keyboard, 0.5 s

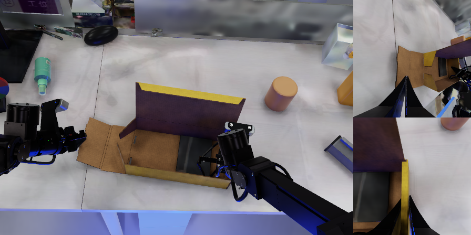R 203 820 361, 8 84 53, 99 0 -13, 8. L -186 788 393, 55 69 47, 81 -58 -9, 0. Camera 857, 6 86 51, 100 -7 0

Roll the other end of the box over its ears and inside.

R> x8 L> a25 f14 w11
